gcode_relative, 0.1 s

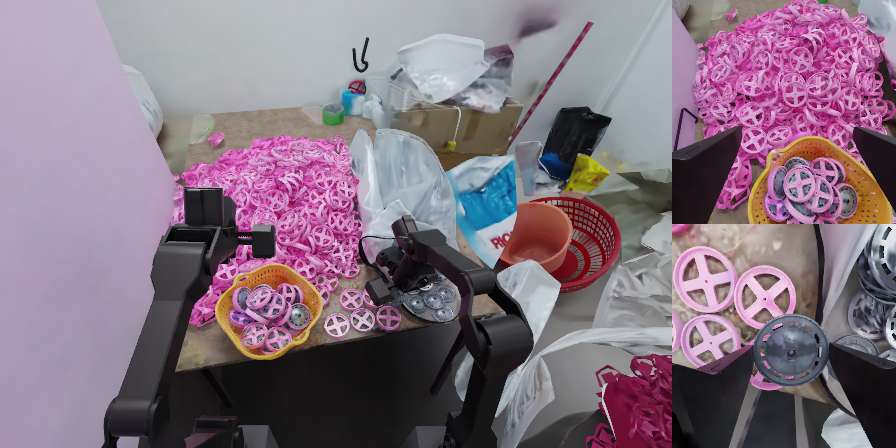R 360 -136 65, 11 14 -98, 46 -89 -7, 56. L 348 231 302, 78 1 -63, 0 -100 -1, 86. Camera -124 31 836, 69 -1 -72, 0 -100 2

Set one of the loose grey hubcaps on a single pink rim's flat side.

T1 G91 G1 X-15.8 Y19.0 Z-5.5 A-0.8 B-0.6 C7.3 S51.2
